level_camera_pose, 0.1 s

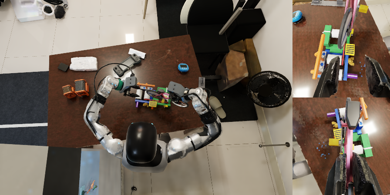R 126 824 278, -61 76 22, 37 2 93, 8. L -56 850 308, 80 59 -11, -14 1 -99, 41. Camera 1078, -1 95 31, 100 1 0
R531706319439576522537502593008 L486712327580559489486501401041

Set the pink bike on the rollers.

R525711324435575516526502597000 L486712327580559489486501401040
